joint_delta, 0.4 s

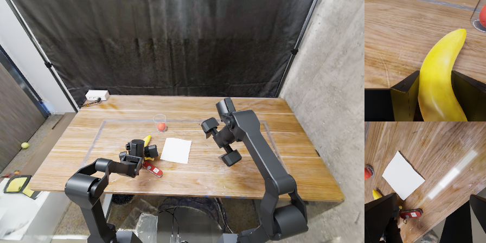R joints 14 91 94 -74 -8 72, 327 -143 220, 29 21 -93, -78 -52 -36, 86. L joints -11 106 42 28 -17 -18, 442 214 24, 81 14 -57, 23 -97 8, 32. Camera -87 -27 790, 70 2 -71, 2 -100 -1

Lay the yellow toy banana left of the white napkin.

L500501501497501499519
